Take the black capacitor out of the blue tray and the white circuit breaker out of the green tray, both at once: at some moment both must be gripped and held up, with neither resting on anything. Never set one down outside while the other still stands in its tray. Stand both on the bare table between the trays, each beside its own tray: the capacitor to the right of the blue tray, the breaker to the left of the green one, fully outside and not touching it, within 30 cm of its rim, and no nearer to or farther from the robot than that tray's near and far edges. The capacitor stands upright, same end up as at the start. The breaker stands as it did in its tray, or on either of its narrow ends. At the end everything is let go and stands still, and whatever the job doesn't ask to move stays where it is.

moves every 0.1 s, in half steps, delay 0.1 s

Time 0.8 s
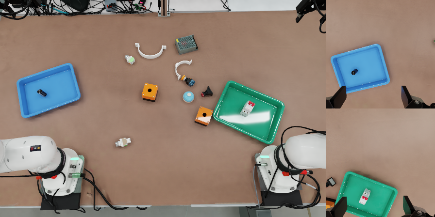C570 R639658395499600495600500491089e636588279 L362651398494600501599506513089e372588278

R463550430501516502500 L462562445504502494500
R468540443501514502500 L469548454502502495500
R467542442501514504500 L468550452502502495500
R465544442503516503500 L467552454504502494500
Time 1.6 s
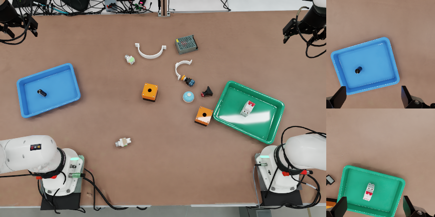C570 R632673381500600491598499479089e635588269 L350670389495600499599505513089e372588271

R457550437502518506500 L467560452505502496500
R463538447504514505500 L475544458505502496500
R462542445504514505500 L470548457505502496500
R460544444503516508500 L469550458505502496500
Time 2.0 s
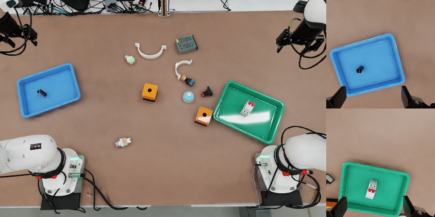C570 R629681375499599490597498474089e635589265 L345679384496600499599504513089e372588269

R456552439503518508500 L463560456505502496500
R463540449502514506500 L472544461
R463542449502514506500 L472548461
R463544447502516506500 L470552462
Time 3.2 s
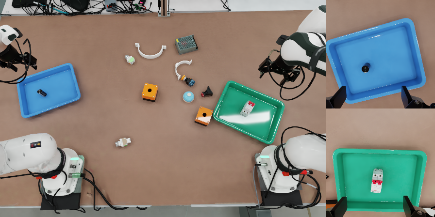C570 R619705357495599485591498458089e634590258 L332706372499600500599501513089e370588269

R463558454504518505500 L461580478
R469544460503516503500 L466564482
R472548461501516504500 L469570483
R471552466501516504500 L471574485500502500500
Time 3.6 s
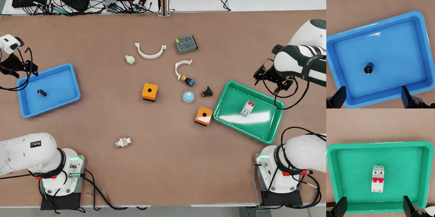C570 R616714351494599485588498453089e634590258 L327716369500600500599500513089e367588274

R470560468501516504500 L471578483
R473552471501514504500 L473568484
R476552479501510504500 L479562488
R478548486499508504500 L485552493
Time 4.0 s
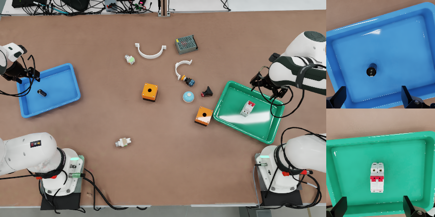C570 R614722347493599485585499448089e634590258 L324727366500600499599501513089e365589280

R478546493499506504500 L489546498
R479542495499504503500 L490540497
R480536496 L490534497
R480530496 L492528496
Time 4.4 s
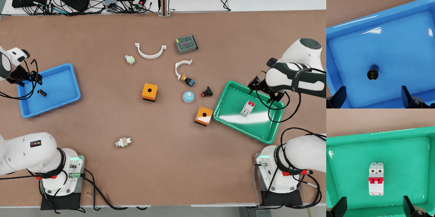C570 R613728345492599486585499447089e633589261 L323733366499600499599501512089e363590285

R482526498 L493524498
R482524498499504504500 L495520498
R482524498499504504500 L495520498
R482524496 L495520498
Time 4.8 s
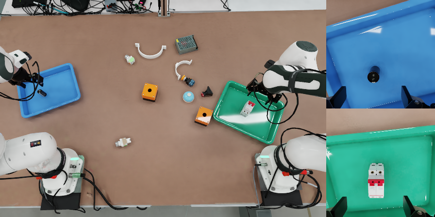C570 R613731345493599485585499447089e633589265 L322737366499600499599501512089e362591288

R484518497 L495516498
R484514497 L497510497
R485508499 L497506499
R485506499
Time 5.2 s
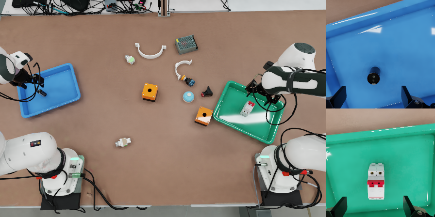C570 R613733345492599485585498447089e633589267 L322739365499600499599501512089e361591290

R485504499
R485504499
R487504500
R493504498
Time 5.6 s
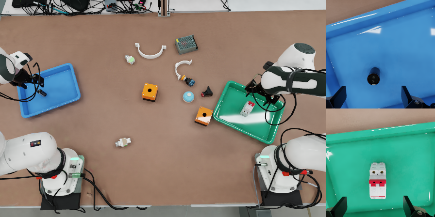C570 R611733345491599485584500446089e633588267 L322739365499600500599501512089e361591290

R497504499
hold
hold
hold
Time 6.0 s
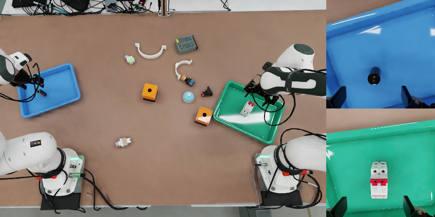C570 R611734344491598485584500446089e633588267 L322739365500600500599500512089e361591290

hold
hold
R500528494 L497526499
R498550488500502500500 L495548498
R499560484 L494558496
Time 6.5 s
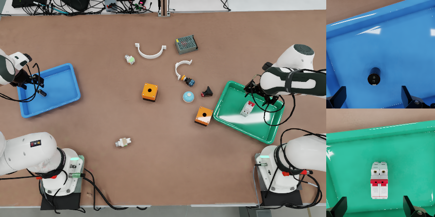C570 R611735344490599486584501446089e633588270 L322741365500600501599500512089e361592291

R499564484 L494564496
R499558490 L495560498
R497550497 L496550501
R497542499 L498540505
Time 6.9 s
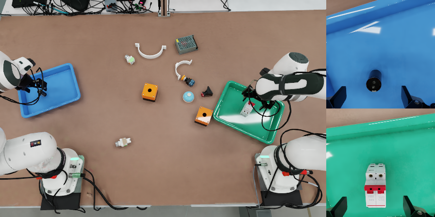C570 R611744342490599486583500445089e631588278 L321749364500600500599500512089e359594298

R496534499 L498530507
R496526499 L499524509
R494520502 L499520511
R494518502 L500520513
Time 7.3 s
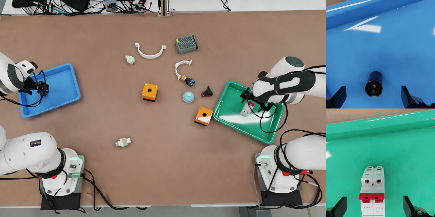C570 R611749341491598485583500445089e630589284 L321753363499600500599501512089e357596301

R493518505 L500520513
R493516505500500500500 L500518513
R493512505 L500514513
R493506505 L498510513
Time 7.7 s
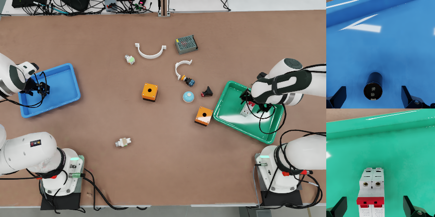C570 R611751341491599486583500445089e630589287 L321756363499600500599501512089e357597303

R493502505 L499506515
R494500506 L499502515
R492498507 L499502515
R494498506 L501502515
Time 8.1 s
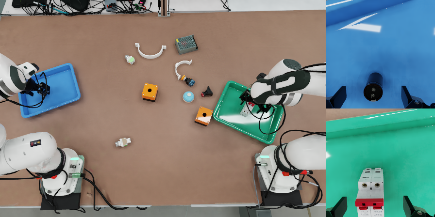C570 R611752341491599486583500445089e629590288 L321756363499600500599501512089e356597304

R496500506 L500502513
R497500503 L501504508
L501504504
L500502500
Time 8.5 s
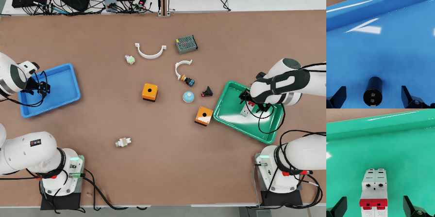C570 R610752342491599486583500445089e629590289 L321756365499600501599501512089e356598304

hold
L501498497
L503496497
L503496497
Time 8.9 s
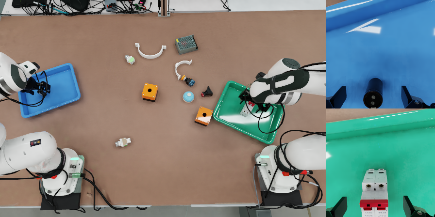C570 R610752342491599486583500445089e629590289 L321757365499600500599500512089e356598305

L501496497
L501496497
L502496499
L502496499
R502498499500502500460 L500496500499500498460
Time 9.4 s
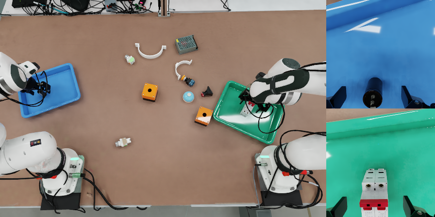C570 R610752342491599485584500445089e629590289 L321757365500600500599500512089e356598305

R502500499500502500460 L500496500499500498460
R502500499500502500460 L500496500500500500460
R502500499500500500460 L500496500500500500460
R502500499500500500460 L501496497500500500460
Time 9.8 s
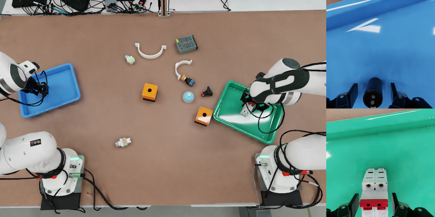C570 R610752342491598485583500445052e629590289 L321757365500600499599500512053e356598305

R502500499500500500460 L501496497500500500460
R502500499500500500463 L501496497500500500462
R502500499500500500463 L501496497500500500472
R502500499500500500463 L501496497500500500472
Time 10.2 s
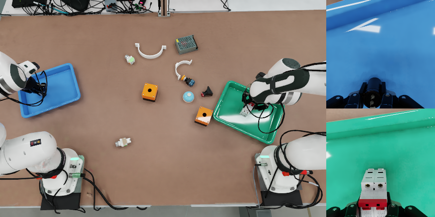C570 R610752342491598485583500445037e629590289 L321757365500600499599500512028e356598305

L501496497500500500472
hold
hold
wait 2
R502486499 L501486497
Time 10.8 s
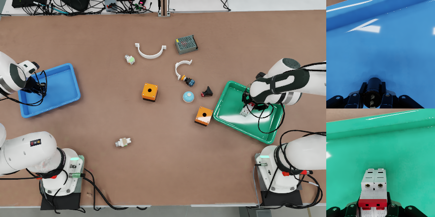C570 R610752342491598485583500445037e629590289 L321756365500600499599500512028e356598304

R500472500 L501474497
R500442500 L499444498
R501414502 L499420498
R504396505506500498490 L497412497
R509390507509500497490 L495410493
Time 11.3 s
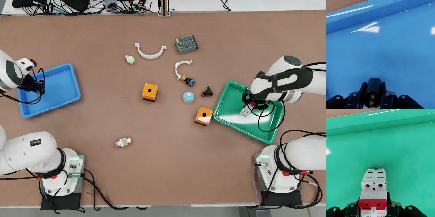C570 R608746341488598482583500445037e631589283 L321748366502600499599498511028e358595298

R515410506509500495490 L495434491
R520432502508500493490 L497458491
R523460498507502491490 L499482490
R526480495505502490490 L499498490
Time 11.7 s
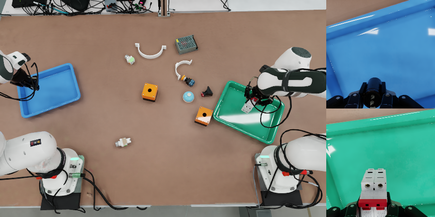C570 R607736342487598484584502445037e633588271 L321739366502600500599498511028e361591290

R526490495505502490490 L497506492
R524492496503500490490 L496506495
R523490498503500490490 L494506496
R523490498506500492490 L495504498
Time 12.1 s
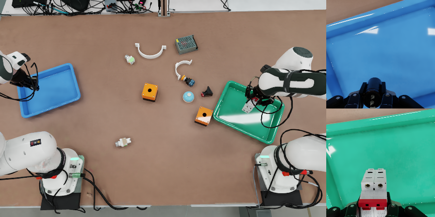C570 R608736342487598484583502445037e633588268 L321738365502600500599498511028e361591289

R518488498504500492490 L496504499
R512490498504500494490 L498504501
R506492498 L499504503
R501496497 L499504503
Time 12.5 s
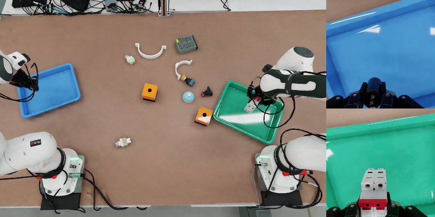C570 R610734342490598486583500444037e633589266 L321739364501600499599500512028e361591289

L499504503
L497502503
L497502503
L499502503
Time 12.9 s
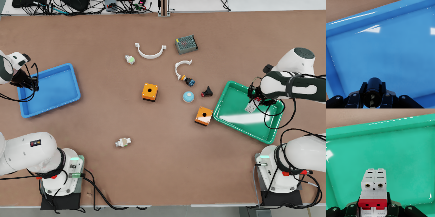C570 R610734341491599486583500445037e633589264 L321739364500600499599500512028e361591289

hold
hold
hold
R499502503
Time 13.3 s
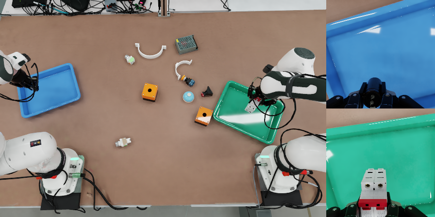C570 R610734341491599486583500445037e633589264 L321739364500600500599500512028e361591289

hold
R470496510498504501490 L517502507
R441490518498508501490 L537502515
R423486522498508501490 L548502517
R403484525499510503490 L560500521
R388486526498512505490 L567498521
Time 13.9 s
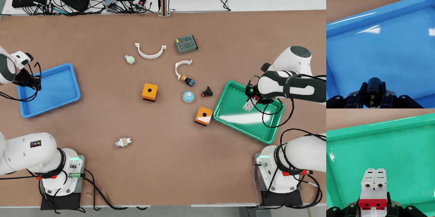C570 R606732343493599488582499442037e632589264 L325739366500600499599500512028e362591290

R379488525496512508490 L569496523
R398494518494510508490 L552496516
R396496519493512509490 L552494516
R395496520493514509490 L554494515
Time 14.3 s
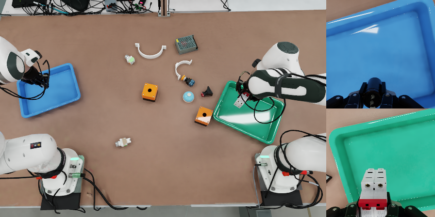C570 R593729347493599490579499439037e630589267 L335739370500600499599500512028e364591290

R383494523493514509490 L561494517
R398496518493512509490 L551494514
R394496518493512509490 L556492515
R390496517493512509490 L556492516
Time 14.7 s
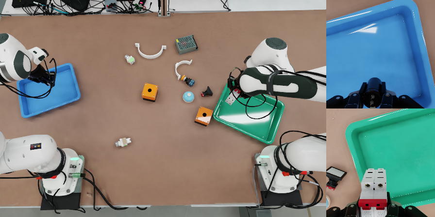C570 R582727351492599491576500435037e628588272 L343739372500600499599500512028e366591291

R382494520493514509490 L563492518
R397498514493510509490 L552492516
R396498517492510507490 L553492518
R395500520492512507490 L553492520
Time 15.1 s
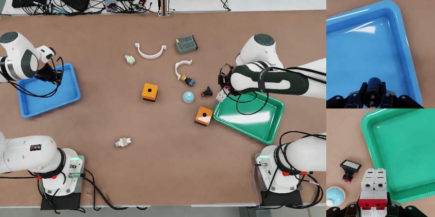C570 R572725353491599491573501431037e626589276 L350739374500600499599500512028e367591291

R387498522493514505490 L559490524
R405502518493510505490 L550490523
R403502519495508504490 L552490527
R402504521494508502490 L554490528
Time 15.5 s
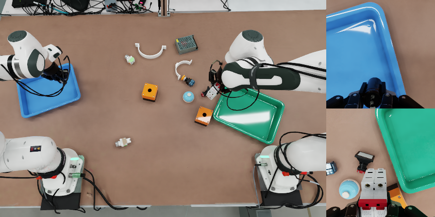C570 R558723356488599491568501427037e624589283 L359739376500600500599500512028e369591292

R392502525494510502490 L560492532
R405504520494508502490 L550494527
R401506519495508504490 L554496528
R400508522494510502490 L555498530
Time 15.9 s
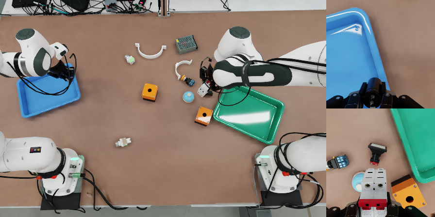C570 R548722359488599491565501424037e621591289 L366738378500600501599500512028e370591292

R390508523494510502490 L562500532
R405508518494508502490 L552502527
R401510519494508502490 L554504528
R399512520494510502490 L556504527
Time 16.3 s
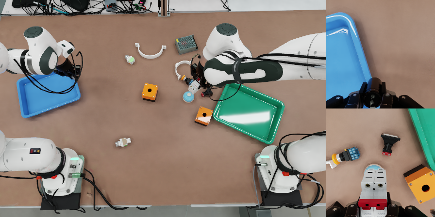C570 R535721362487599492561502421037e618593296 L375737381500600502599500512028e372592293

R390512523494510502490 L564504531
R405514518494508502490 L553504526
R403526519494508502490 L553512526
R403538521494510502490 L553522526
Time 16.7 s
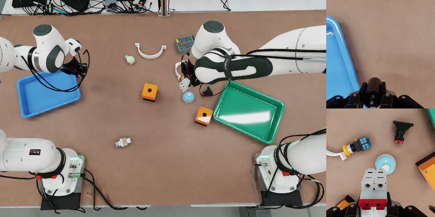C570 R525721364486599492557502418037e614596302 L382737384500600502599500512028e373592295

R397546525494512502490 L559530528
R414542519496508501490 L547526526
R429564516496504501490 L541540526
R443584511 L532552525
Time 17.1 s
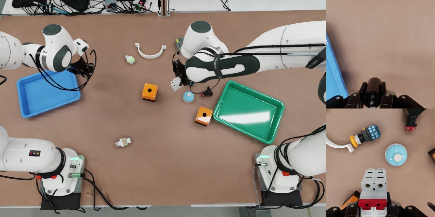C570 R515724367486599492553501415037e609601310 L389740385500600501599500512028e375594300

R449600511 L529564524
R456586509 L524554521
R462584507 L520550521
R468576505 L513540519
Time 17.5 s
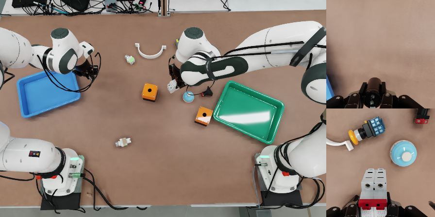C570 R511735368486599491553500415037e605606316 L392748386500600500599500512028e376597306

R473570503 L507534519
R475566502 L506530517
R477558500 L504526518
R477550500 L504522518
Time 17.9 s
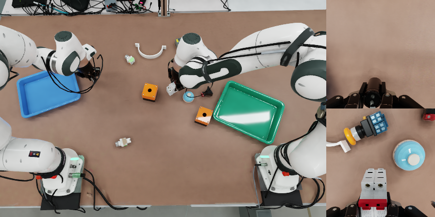C570 R510743369486599491553500415037e602610319 L393752386500600500599500512028e376599310

R477544500 L502518518
R477540502 L501518516
R479538501 L501518516
R479538501 L503518516
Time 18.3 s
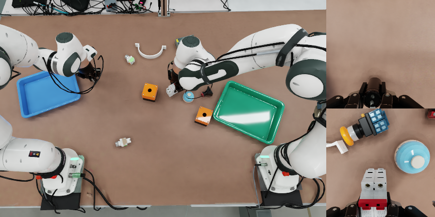C570 R510747369486599491553500415037e600612321 L393754387500600500599500512028e376600312

R479540501 L503518516
R478536499 L503516516
R478530499 L503512516
R478526499 L501508516
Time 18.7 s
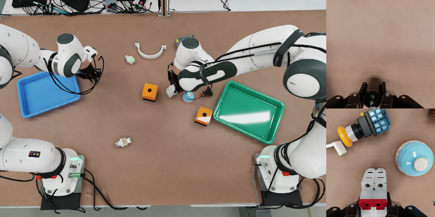C570 R510749369486599491553500415037e600614322 L393756387500600500599500512028e376601313

R480522498 L501506516
R481520500 L501506516
R483518500 L502506512
R487514498 L501506508
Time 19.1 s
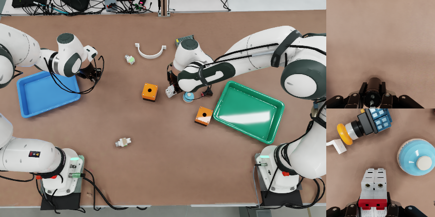C570 R509751369485599491553500415037e599615322 L393756388500600500599500512028e376602314

R494508500 L501504502
hold
R504500501
R504500501 L499496496
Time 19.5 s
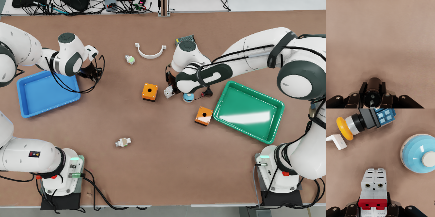C570 R507752369485598491553501415037e597616323 L394757389500600500599500512028e376603315

R504500501 L499496496
R504500501 L499496496
R504500501 L499496496
R504500499 L499496498
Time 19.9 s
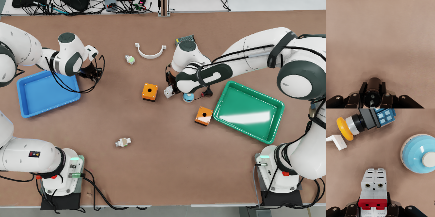C570 R507752369485598491553501415037e597616323 L394757389500600499599500512028e376603315

R504500499 L499496498
R504500499 L499496498
R504500499 L499496498
R504500499500500500524 L499496498500500500524
R504500499500500500524 L499496498500500500524
R504500499500500500524 L499496498500500500524
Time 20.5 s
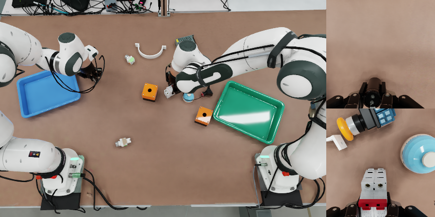C570 R507752369485598491553501415040e597616323 L394757389500600499599500512031e376603315

R504500499500500500517 L499496498500500500517
R501500497500500500505 L499496498502500499505
R501498496 L499496498
R501498496 L499496498
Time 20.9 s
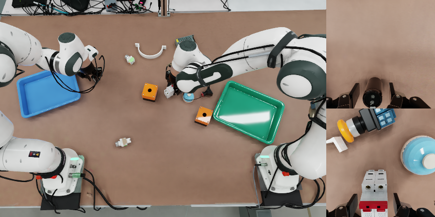C570 R507752369485599491553501415061e597616323 L394757389500600499599500512052e376603315

R501498496
R501498496
R501498496 L499500496
R499498496 L501502496
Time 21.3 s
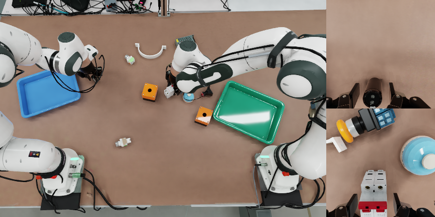C570 R507753369485599491553500415061e597616323 L394757389500600500599500512052e376602315

L501502496
R499474498500500500529 L499478496500500500537
R500454500500500500529 L499456498500500500537
R503412501500500500528 L499414498500500500537
R506376500499500498514 L501382496500500500524
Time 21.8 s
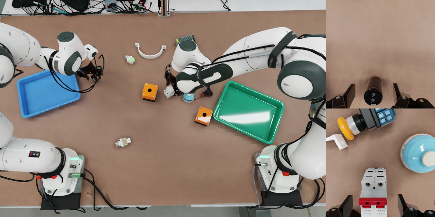C570 R507751369485598492553501415081e598615322 L393755389500600500599500512071e376601313

R509360497 L504368492499500498511
R510358492 L505368490
R507388489494504500500 L506398487
R504420486492504503500 L507430489498504494500
